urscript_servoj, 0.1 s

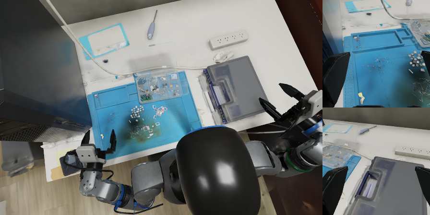R joints 13 -39 -90 -43 37 81 82, 158 -276 226, 88 39 -28, 39 -92 -6, 82. L joints 20 14 77 -49 -20 56 -73, 155 284 122, 94 -17 -30, -17 -98 5, 82. Camera 78 84 709, 21 -4 -98, -20 -98 0
servoj([0.2307, -0.6720, -1.5622, -0.7574, 0.6459, 1.4086, 1.4232]) # right
rq_move(0) # right
servoj([0.3510, 0.2379, 1.3503, -0.8639, -0.3468, 0.9717, -1.2772]) # left
rq_move(0) # left

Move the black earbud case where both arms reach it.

servoj([0.6732, 0.1452, 1.3024, -1.0458, -0.8169, 0.9296, -0.5567]) # left
